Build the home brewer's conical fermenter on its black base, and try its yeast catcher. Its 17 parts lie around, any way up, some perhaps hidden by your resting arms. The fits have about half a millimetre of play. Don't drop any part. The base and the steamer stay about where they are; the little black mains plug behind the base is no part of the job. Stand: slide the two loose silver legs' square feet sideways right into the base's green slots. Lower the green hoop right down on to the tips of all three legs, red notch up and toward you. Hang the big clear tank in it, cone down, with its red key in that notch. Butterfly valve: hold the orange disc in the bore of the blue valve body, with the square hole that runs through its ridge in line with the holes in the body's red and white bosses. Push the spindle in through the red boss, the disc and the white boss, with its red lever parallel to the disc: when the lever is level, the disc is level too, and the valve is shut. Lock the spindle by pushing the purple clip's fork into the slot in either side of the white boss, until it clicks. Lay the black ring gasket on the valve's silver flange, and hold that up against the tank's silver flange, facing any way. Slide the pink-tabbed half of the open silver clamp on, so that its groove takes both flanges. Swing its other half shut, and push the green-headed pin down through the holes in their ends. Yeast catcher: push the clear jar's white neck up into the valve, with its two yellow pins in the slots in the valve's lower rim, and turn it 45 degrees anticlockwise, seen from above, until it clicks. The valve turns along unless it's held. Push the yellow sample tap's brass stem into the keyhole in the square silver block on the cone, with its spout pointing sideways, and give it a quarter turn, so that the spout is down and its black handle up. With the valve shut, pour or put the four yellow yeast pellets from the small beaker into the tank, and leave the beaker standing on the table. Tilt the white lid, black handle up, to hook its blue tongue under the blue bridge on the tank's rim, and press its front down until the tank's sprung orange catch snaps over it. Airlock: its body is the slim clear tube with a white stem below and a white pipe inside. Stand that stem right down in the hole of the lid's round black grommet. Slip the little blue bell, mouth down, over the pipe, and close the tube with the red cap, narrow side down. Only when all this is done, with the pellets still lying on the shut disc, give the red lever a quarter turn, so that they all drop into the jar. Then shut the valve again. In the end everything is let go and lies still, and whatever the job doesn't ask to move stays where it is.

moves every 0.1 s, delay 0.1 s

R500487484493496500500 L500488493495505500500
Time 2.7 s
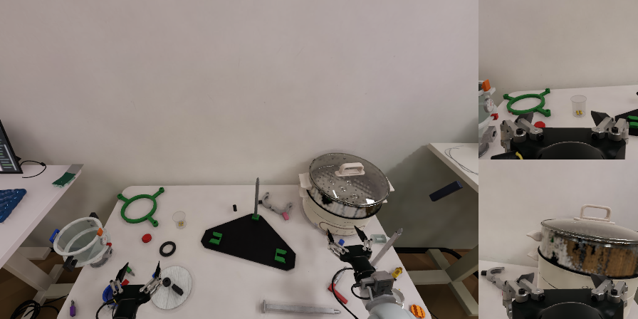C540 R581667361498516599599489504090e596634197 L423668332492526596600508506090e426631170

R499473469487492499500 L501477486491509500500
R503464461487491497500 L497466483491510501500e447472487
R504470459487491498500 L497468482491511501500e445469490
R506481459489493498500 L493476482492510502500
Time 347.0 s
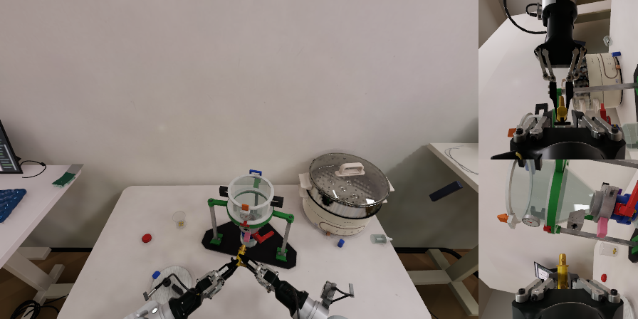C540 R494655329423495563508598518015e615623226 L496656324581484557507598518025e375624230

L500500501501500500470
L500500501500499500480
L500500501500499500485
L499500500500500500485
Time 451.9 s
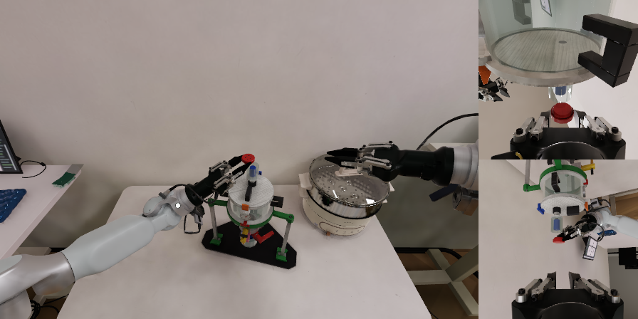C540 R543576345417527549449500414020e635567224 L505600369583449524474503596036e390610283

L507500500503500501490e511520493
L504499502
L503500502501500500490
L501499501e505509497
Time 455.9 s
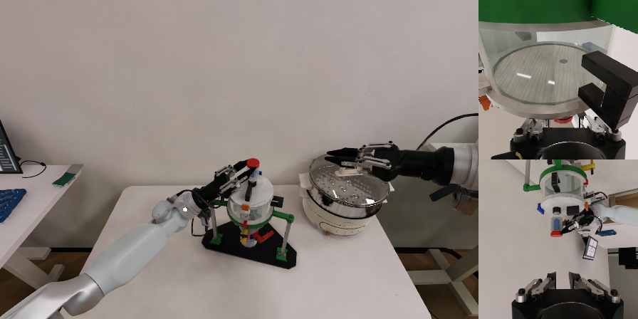C540 R543576345417527549449500414020e635567224 L507604369581446521475500597036e401626277

L500502500500500500508
L500494499
L500493500
L500494500
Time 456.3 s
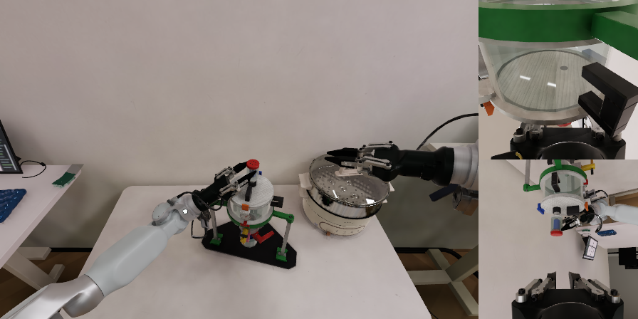C540 R543576345417527549449500414020e635567224 L507606369582447522475501597044e402626276

L500496501
L500498500
hold
hold
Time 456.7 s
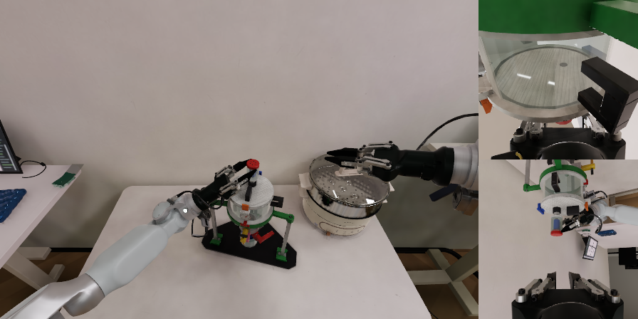C540 R543576345417527549449500414020e635568223 L507605369582446522475500597044e401626276

hold
R496513501497504506509 L490506497
R493526501495508512509 L480513495
R490539498492509514507 L474517494498499502500
R491539497491509515500 L475516493498498504500e488509478
R490538497491509515500 L479509490497498507500e481505473
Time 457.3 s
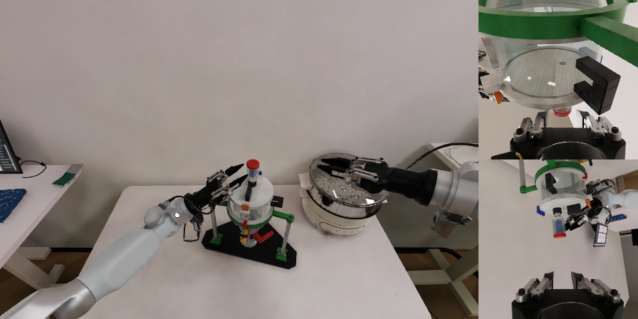C540 R540586347420514558440484422028e635571220 L499610367583449522474500597044e396626271

R490539498491509515500 L481504488496497508500
R489540497492508514500 L482504487496497510500
R489541497491508514500 L485507485495497511500
R488541497491508514500 L485511484495497511500
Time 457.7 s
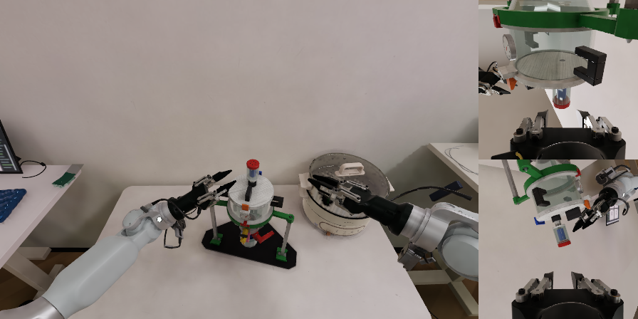C540 R538598348427503568435464433028e635569222 L491612364588462530468502595044e385624262

R487542496491507513500 L486514483496498511500e475488475
R485544496490507513500 L486518484495498511500e478488477
R485544496490507513500 L484519486495497511500
R483545494490506513500e491505549 L484523486496497511500
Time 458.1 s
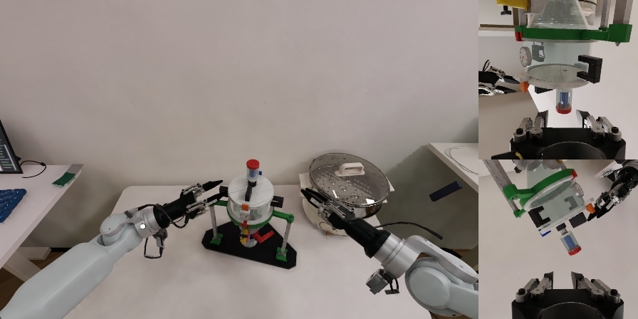C540 R536611349438494578437444446028e634565235 L485619358591478536464503593044e375618254

R483545494490506513500e495538525 L485526486496497511500
R486545496490508514500 L485531486495497511500
R490546498490510517500e495581485 L485532486495497510500
R491551498489513520500e490596474 L487534487495498509500
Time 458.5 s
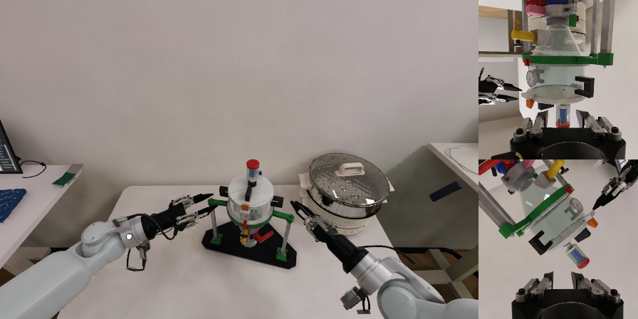C540 R530621348443492582442433453028e632574244 L478629354591494541459502591044e368611247

R493558499488516523500e482609464 L487535488495498509500
R496565499486519525500e473618454 L487535489496497509500
R501570500484521528500e464624444 L488535489496497509500
R506575500483523529500e454623436 L489536489496498508500
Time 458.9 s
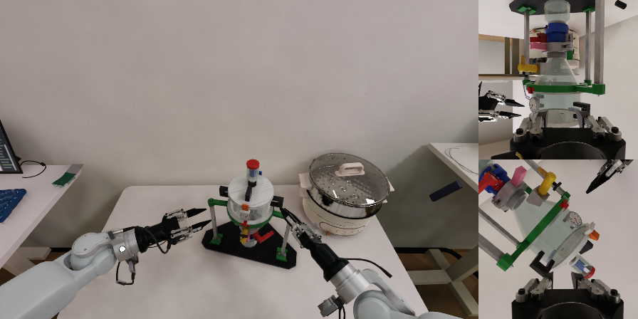C540 R523629349449489585451422460028e627595240 L473642350589507544456501590044e364607243

R510578500482524529500e446617431 L489535489496498508500
R511578498482524528500e440604431 L488536490496498508500
R508573496483522525500e438584439 L488536490496498507500
R497559494487515521500 L488537491496498507500
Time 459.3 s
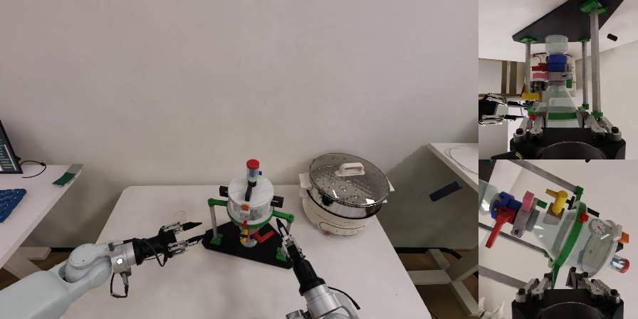C540 R525652350475493597472405486028e612625226 L469655347587518546453500588044e363605240

R491538498492511517500 L488538491496498508500
R494522500495506510500e465526478 L492523494498498505500
R493519500496505509500e464523476 L496510497
R497521501495507510500 L499503498
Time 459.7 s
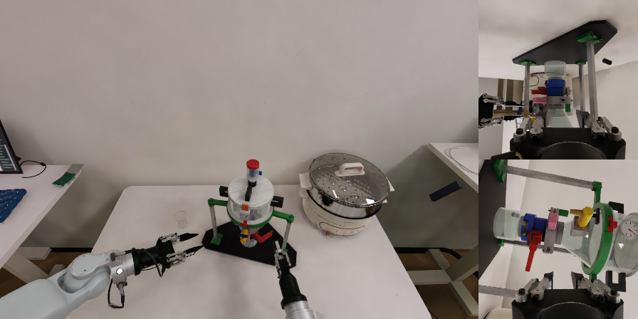C540 R523662350487497599487401495028e596639215 L465664345584525548451499587044e362604239

R493524499495507510500 L500502498
R495512500497504506500e470513482 L500502498
R496510500498503505500e469512479 L499503499
R499511500497504506500 L499502499
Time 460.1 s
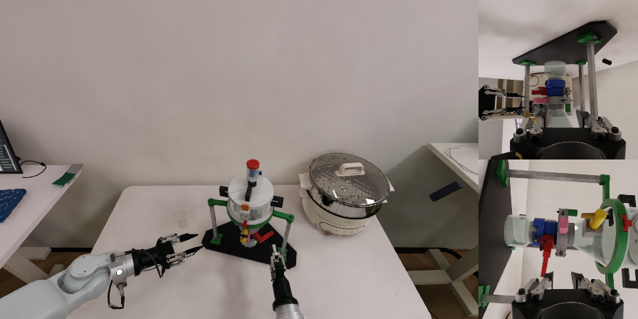C540 R522668350493500600496400500028e585645209 L465664345584525548451499587044e362604239

R497513499497503505500
R497509500498502504500e472507484
R497509500498502504500e469507481
R499511499497504505500
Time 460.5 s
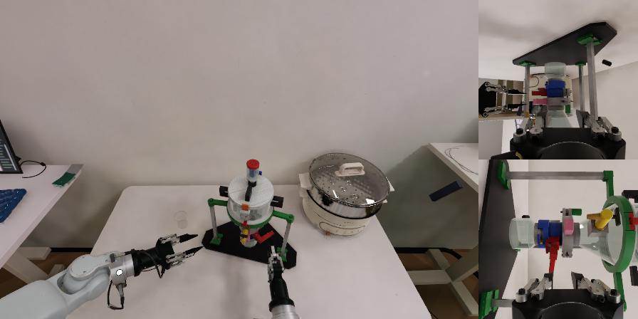C540 R521672350496502600502400503028e577648205 L465664345584525548451499587044e362604239

R497509499498503504500
R497506500499502504500
R499504500e486502493
R499502500e489501494
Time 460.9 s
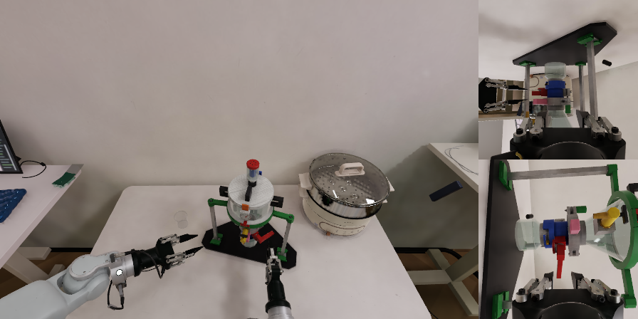C540 R520675350498504600506400504028e571649202 L465664345584525548451499587044e362604239

hold
hold
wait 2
R498501508
R498502515
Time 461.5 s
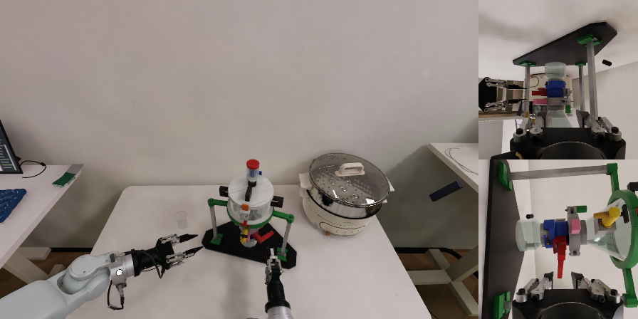C540 R520676350499505600507400505028e568649202 L465664345584525548451499587044e362604239

R499499518
R500498516500500499500
R500498509
R500497508
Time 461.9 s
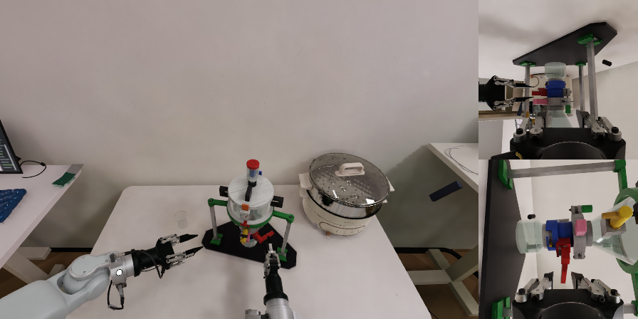C540 R520676356499505600506400505028e567651206 L465664345584525548451499587044e362604239

R500498508e494502503
R500498510e493502504
R501498509
R501498509
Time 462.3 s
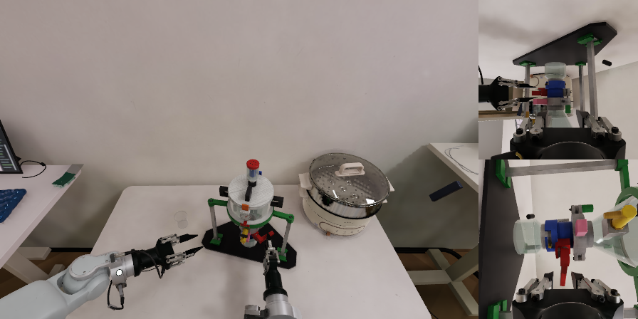C540 R520676358499505600506400505028e566651207 L465664345584525548451499587044e362604239

R500498508
R500498506
R500498503
R500498502
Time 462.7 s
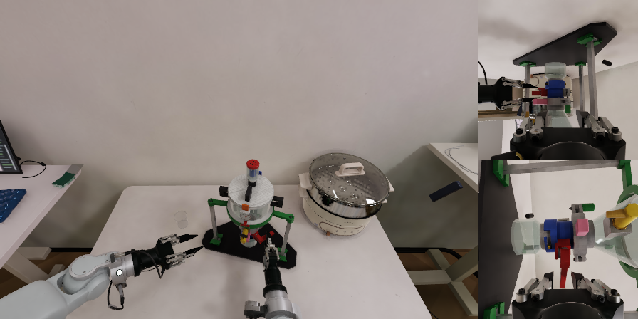C540 R520676360499505600506400505028e565652209 L465664345584525548451499587044e362604239

hold
R500498501
R500498501
hold
R500499501501500500471
R500499501500499500471
R501500500500500500480
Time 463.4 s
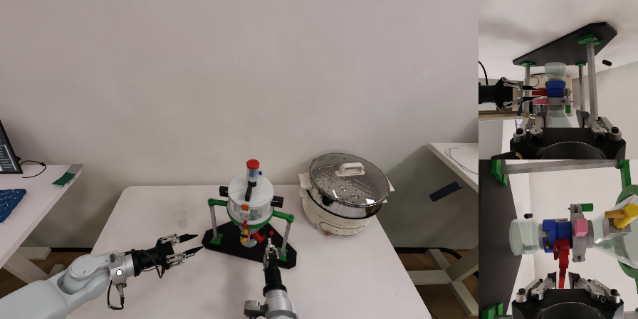C540 R519676360498505600506400505008e565652209 L465664345584525548451499587044e362604239

R501500500500500500492
R501500499500500500492
R500500500500500500492
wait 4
R500503499495500507492
R500506499491500513492
